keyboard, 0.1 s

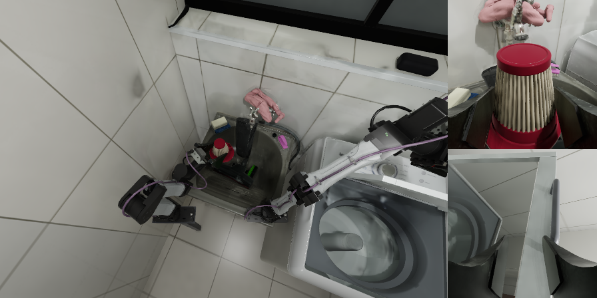R 597 475 167, 90 21 -38, -2 -86 -52, 44. L -34 764 394, 74 -29 61, 63 -1 -77, 73. Camera 970, -2 89 46, 100 2 0

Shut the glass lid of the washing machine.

R> s3 e1 L> x33
